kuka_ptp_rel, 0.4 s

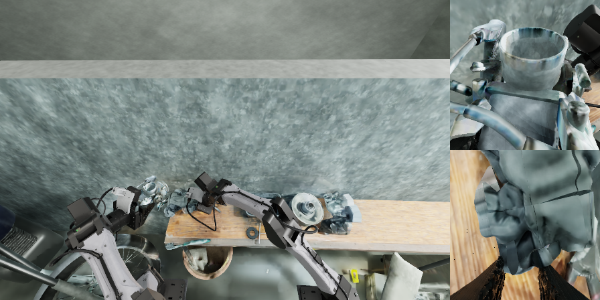R joints 53 146 127 -43 -12 -23, 327 193 29, 9 48 -87, 98 -19 0, 30. L joints 48 53 54 -64 57 56, 227 351 249, 78 -38 -49, -42 -91 4, 54. Camera -88 40 869, 68 5 -73, 4 -100 -2

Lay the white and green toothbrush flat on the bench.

R: PTP_REL {A1 0.28, A2 -0.15, A3 -0.51, A4 0.43, A5 0.30, A6 0.00}
R: GRIP(44.4)
L: GRIP(14.0)
